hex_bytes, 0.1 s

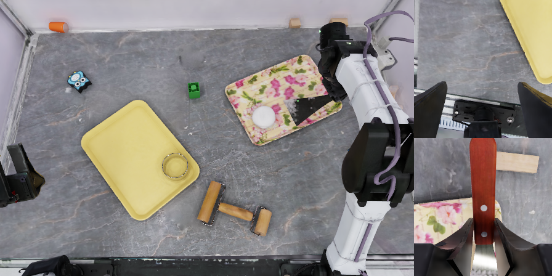R 356 739 407, 61 77 17, 32 -4 -95, 23. L -384 575 125, -9 82 56, 98 -1 18, 84. Camera 817, -2 94 35, 100 2 0

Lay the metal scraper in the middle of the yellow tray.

7717EA7968637FE786FFF800800800800800800000
